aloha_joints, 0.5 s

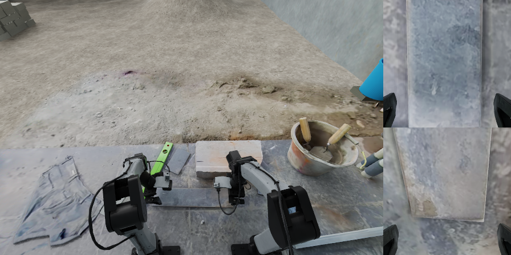R joints 11 92 55 -58 -6 -74, 233 -141 53, -10 8 -99, 99 -9 -11, 98. L joints 13 102 61 -63 21 108, 249 203 46, -14 -40 -91, -99 5 13, 98. Camera -46 44 868, 66 0 -75, -2 -100 -2
[0.230, 1.780, 1.063, -1.104, 0.367, 1.879, 1.00, 0.191, 1.604, 0.965, -1.018, -0.101, -1.283, 0.99]

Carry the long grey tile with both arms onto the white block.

[0.230, 1.780, 1.063, -1.104, 0.367, 1.879, 1.00, 0.204, 1.610, 0.959, -1.016, -0.119, -1.299, 1.00]
